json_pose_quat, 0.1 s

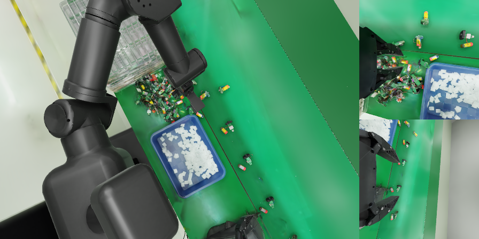R 371 -332 234, 78 22 -59, 27 -96 0, 108. L 293 274 60, 1 0 -100, -97 -24 -1, 41. Camera 207 89 1047, 3 7 -100, 93 -38 0
{"right": {"position": [0.371, -0.332, 0.234], "rotation": [0.062, -0.883, -0.121, -0.449], "gripper": 0.108}, "left": {"position": [0.293, 0.274, 0.060], "rotation": [0.001, -0.787, 0.617, -0.004], "gripper": 0.041}}

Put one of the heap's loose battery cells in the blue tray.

{"left": {"position": [0.289, 0.277, 0.036], "rotation": [-0.002, -0.781, 0.624, 0.000], "gripper": 0.027}}
